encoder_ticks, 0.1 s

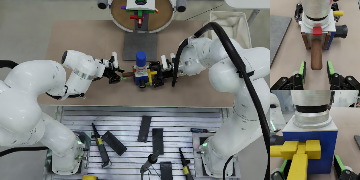R joints 33 17 -9 -140 100 106 -155, 363 -6 26, -14 97 -21, 99 15 0, 87. L joints -30 -17 0 -158 -84 145 123, 351 109 69, 11 -74 -67, -99 -15 0, 47. Camera -245 18 1165, 42 2 -91, 2 -100 -1
2426,2236,1943,458,3188,3257,286,87,1710,1856,2049,251,1088,3696,3450,47

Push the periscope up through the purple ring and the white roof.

2426,2236,1943,458,3188,3257,286,83,1711,1854,2049,249,1089,3696,3449,43
